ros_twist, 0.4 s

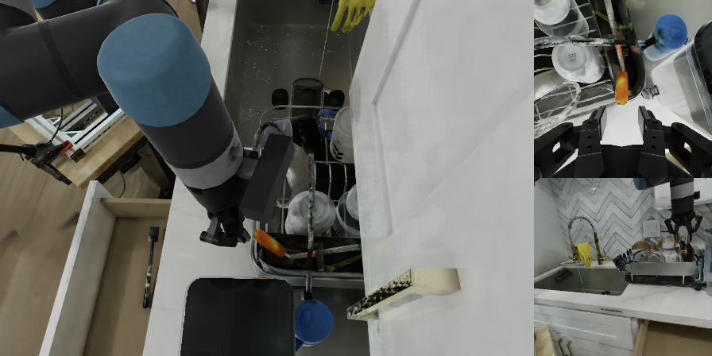R 726 -132 479, 19 7 -98, 37 -93 1, 36. Camera 866 -243 951, -30 34 -89, 75 66 -1

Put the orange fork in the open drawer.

twist: {linear: {x: 0.020, y: 0.009, z: -0.085}, angular: {x: 0.00, y: 0.00, z: 0.00}}
gripper: {position: 0.036}
